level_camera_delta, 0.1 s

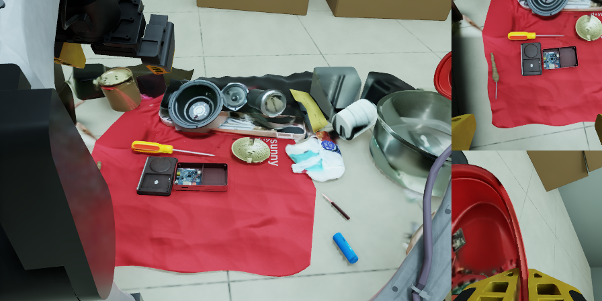R 559 313 656, 22 34 92, 50 -85 19, 4. L -134 224 431, 3 87 50, 100 2 -9, 94. Camera 551, 2 66 76, 100 -3 0

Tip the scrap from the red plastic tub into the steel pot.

R489502484505495468496 L500500500500500500500
